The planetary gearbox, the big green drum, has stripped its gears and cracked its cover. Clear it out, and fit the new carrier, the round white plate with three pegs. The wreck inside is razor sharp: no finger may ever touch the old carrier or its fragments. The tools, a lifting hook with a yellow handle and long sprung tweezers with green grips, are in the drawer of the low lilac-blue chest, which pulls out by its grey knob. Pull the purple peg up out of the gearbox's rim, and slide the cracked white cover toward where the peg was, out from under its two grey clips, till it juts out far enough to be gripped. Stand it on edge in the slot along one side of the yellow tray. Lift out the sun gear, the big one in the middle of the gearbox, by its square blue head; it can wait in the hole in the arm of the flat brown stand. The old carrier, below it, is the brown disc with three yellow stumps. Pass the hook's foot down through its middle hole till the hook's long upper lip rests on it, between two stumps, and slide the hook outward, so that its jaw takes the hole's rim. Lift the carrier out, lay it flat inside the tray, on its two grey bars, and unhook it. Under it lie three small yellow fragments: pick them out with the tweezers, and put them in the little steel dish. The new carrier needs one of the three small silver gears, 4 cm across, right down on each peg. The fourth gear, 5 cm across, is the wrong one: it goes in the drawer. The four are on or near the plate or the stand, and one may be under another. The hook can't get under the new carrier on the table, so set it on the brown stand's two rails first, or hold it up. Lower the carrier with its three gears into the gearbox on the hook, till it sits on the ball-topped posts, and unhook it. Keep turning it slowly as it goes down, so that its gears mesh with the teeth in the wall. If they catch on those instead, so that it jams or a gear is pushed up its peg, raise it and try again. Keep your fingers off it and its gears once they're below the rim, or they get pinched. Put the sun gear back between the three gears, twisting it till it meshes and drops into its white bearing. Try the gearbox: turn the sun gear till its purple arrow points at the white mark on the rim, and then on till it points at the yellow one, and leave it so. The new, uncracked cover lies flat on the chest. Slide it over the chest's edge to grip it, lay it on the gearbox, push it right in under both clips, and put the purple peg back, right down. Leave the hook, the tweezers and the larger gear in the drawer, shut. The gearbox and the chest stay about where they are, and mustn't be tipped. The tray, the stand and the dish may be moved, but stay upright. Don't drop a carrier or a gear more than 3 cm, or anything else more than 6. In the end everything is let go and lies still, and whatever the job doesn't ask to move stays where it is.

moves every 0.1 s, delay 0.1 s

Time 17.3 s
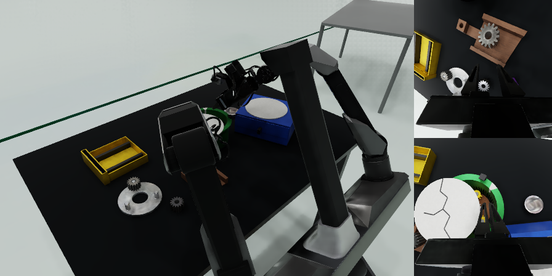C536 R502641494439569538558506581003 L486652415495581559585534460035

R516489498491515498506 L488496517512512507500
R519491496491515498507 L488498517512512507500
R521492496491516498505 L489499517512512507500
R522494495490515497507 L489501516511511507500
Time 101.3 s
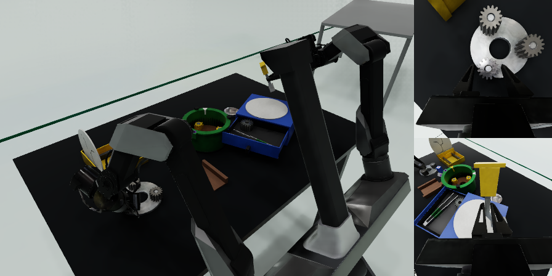C536 R554622515409542504505500600010 L437669396498580560600501503053

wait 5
L500489500
L500477500
L496468504496500501500
L493465506492500502500
L490470515487502502505
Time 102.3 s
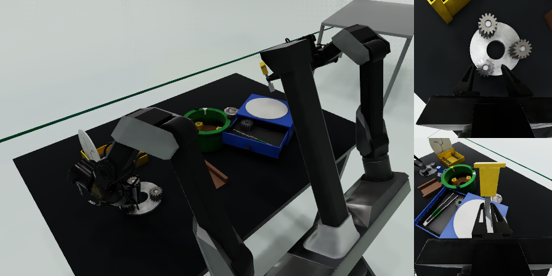C536 R554622515409542504505500600010 L437661396499584554600497505053

L488476523484503502505
L488483526484503501505
L490491522484502500500
L493497515490502500500
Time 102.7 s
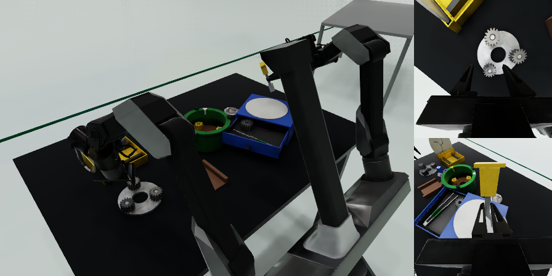C536 R554622515409542504505500600010 L433653403499595532600501502060

L496504509493501499500
L498508503490500499500
L498511503494501500500
L499511503
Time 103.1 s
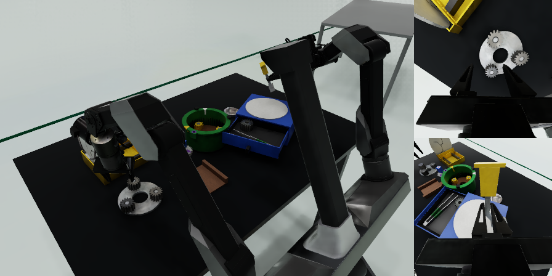C536 R554622515409542504505500600010 L432655406499597522600500500060

L500510499
L500509499
L500508499
L500508499
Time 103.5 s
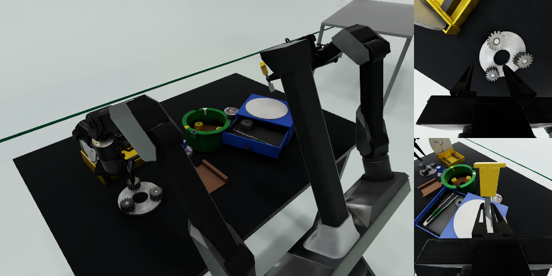C536 R554622515409542504505500600010 L432658406500597522600500500060

L500508499
L500505499
L500503499
hold
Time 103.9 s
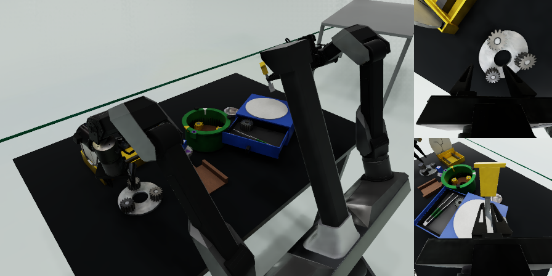C536 R554622515409542504505500600010 L432660406500598522600500500060

hold
hold
L500508500
L500516500499500499500
L501521499
